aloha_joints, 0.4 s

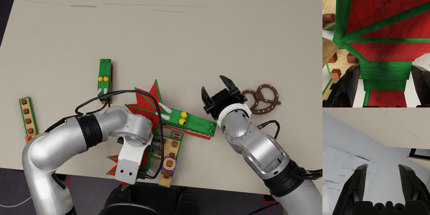R joints -111 -79 68 -10 -78 -57 15, 362 -121 281, 78 29 -55, -53 77 -35, 40. L joints -122 43 -106 3 -15 -41 -70, 238 33 134, -1 -2 -100, 19 98 -2, 62. Camera 99 -30 919, 30 3 -95, 9 -100 0
[-2.133, 0.743, -1.856, 0.051, -0.269, -0.711, -1.224, 0.76, -1.945, -1.376, 1.188, -0.175, -1.367, -0.999, 0.261, 0.49]

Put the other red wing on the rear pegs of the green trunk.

[-2.092, 0.732, -1.871, 0.039, -0.228, -0.698, -1.197, 0.25, -1.945, -1.376, 1.188, -0.175, -1.367, -0.999, 0.261, 0.48]
